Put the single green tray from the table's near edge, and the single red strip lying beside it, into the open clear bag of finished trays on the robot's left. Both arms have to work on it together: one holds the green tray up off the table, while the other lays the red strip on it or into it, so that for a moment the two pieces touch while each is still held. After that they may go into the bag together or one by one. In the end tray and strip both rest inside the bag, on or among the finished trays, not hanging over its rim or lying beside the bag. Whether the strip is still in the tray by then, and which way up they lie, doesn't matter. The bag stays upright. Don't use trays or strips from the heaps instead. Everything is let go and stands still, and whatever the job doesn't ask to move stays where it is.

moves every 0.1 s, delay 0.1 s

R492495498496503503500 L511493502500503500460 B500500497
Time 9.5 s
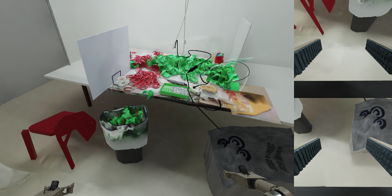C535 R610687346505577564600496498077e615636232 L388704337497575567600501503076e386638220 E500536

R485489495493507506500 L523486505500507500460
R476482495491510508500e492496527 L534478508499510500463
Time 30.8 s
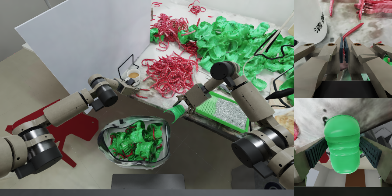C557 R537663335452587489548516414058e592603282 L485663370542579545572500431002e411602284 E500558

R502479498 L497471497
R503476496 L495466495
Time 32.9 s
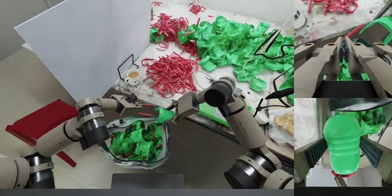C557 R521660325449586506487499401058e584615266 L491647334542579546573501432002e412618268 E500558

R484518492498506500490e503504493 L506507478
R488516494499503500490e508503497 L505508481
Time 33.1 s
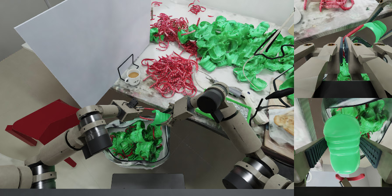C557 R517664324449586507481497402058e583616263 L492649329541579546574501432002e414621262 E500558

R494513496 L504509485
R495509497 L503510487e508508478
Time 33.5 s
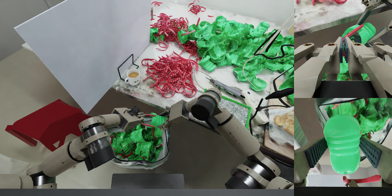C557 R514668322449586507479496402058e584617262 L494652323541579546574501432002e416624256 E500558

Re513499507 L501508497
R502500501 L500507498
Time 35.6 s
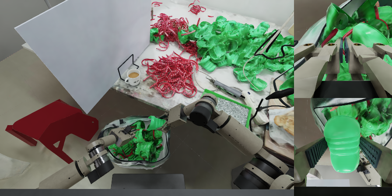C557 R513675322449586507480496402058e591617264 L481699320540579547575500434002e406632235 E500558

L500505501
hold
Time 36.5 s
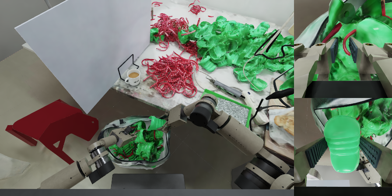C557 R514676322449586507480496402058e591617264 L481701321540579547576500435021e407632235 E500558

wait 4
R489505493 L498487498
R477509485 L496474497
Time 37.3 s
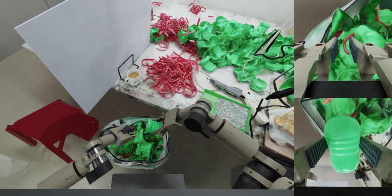C557 R507679318449586507479496402058e587618262 L479693320540579547576501435021e405632234 E500558

R470528478499500499490 L493460499
R478530483 L493465500
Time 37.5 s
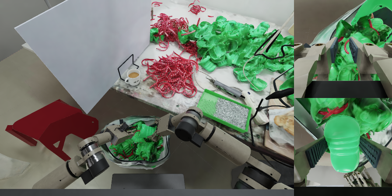C557 R500685313450586507479496402057e583618258 L478684319540579547576500435021e405632234 E500558

R486528490e495498499 L494471500e506499498
R492526494e499498502 L495475500e509499497
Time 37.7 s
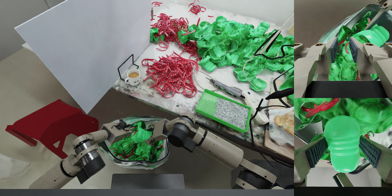C557 R495691309450586507479495402057e580618257 L476677319540579547576501435021e405632234 E500558

R499520498 L496482500
R499514498 L497487500
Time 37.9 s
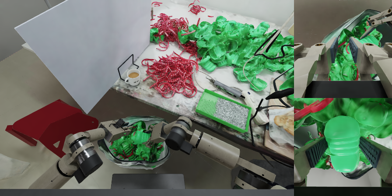C557 R494696309450586507479496402057e579617258 L475672319540579547576501435021e407632234 E500558

R499507499 L499493500
L500498501
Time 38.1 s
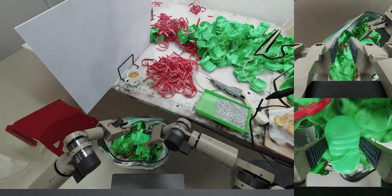C557 R494699308450586507479496402057e578617257 L475670319540579547576500435021e407632234 E500558

hold
hold
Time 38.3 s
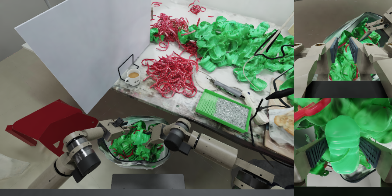C557 R494699308450586507479496402057e578617257 L475670319540579547576500435021e407632235 E500558

hold
R500500501500500500519
R500500501500500500519
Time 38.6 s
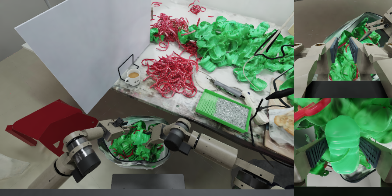C557 R494699308450586507479496402057e578617257 L475670319540579547576500435021e407632235 E500558

R500500500500500500517
R500500500500500500505
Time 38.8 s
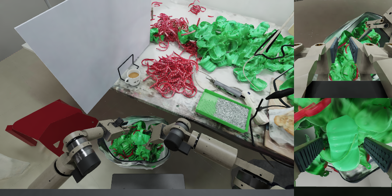C557 R494699308450586507479495402072e578617257 L475670319540579547576500435021e407632235 E500558

hold
hold
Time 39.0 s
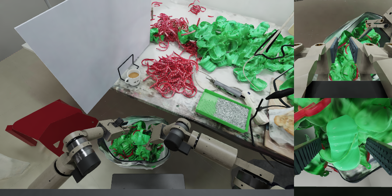C557 R494699308450586507479495402075e578617257 L475670319540579547576500435021e407632235 E500558

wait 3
R505486499
R509472499
R509463499
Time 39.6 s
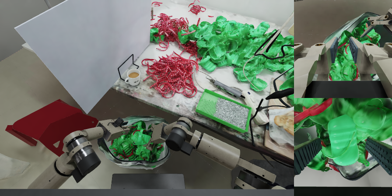C557 R496695308450587507479495402075e580618257 L475670319540579547576500435021e407632235 E500558

R509456499
R507456500
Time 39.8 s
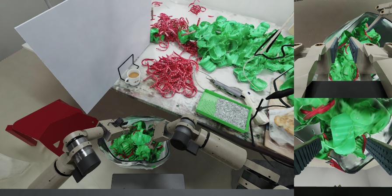C557 R498686307450587506479495402075e583619258 L475670319540579547576500435021e407632235 E500558

R505457500e511497511
R503465500e509495512
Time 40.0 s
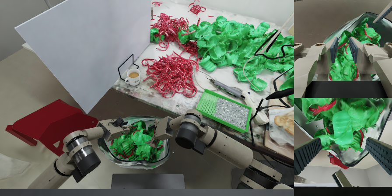C557 R499677307450587506479495402075e585619259 L475670319540579547576500435021e407632235 E500558

R502474501
R501487501
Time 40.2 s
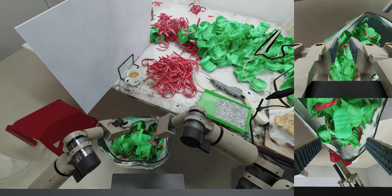C557 R500670307450586507479495402075e587618262 L475670319540579547576500435021e407632235 E500558

R500497501
hold
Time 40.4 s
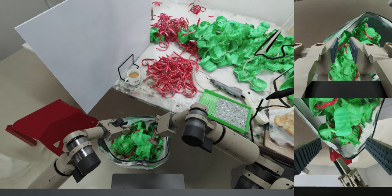C557 R500668307450586507479496402075e587617262 L475670319540579547576500435021e407632235 E500558

hold
hold
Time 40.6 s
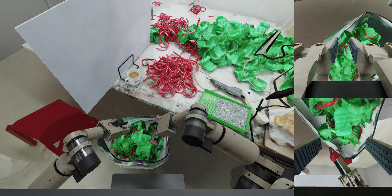C557 R500668307450586507479496402075e587617262 L475670319540579547576500435021e407632235 E500558

hold
hold
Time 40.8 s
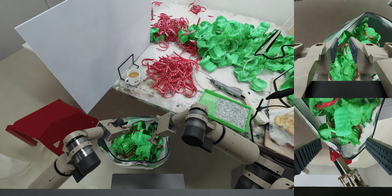C557 R500668307450586507479496402075e587617262 L475670319540579547576500435021e407632235 E500558

hold
hold
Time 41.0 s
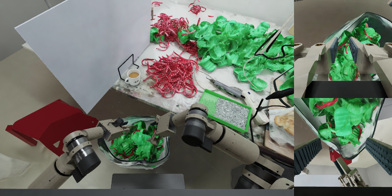C557 R500668307450586507479496402075e587617262 L475670319540579547576500435021e407632235 E500558

hold
hold
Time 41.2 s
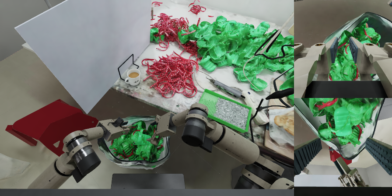C557 R500668307450586507479496402075e587617262 L475670319540579547576500435021e407632235 E500558

hold
hold
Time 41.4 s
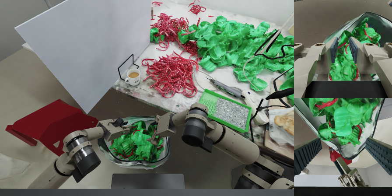C557 R500668307450586507479495402075e587617262 L475670319540579547576500435021e407632235 E500558

hold
hold
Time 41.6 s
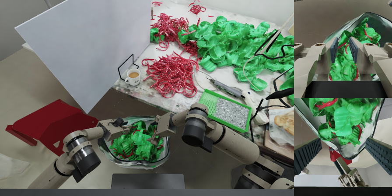C557 R500668307450586507479495402075e587617262 L475670319540579547576500435021e407632235 E500558

done
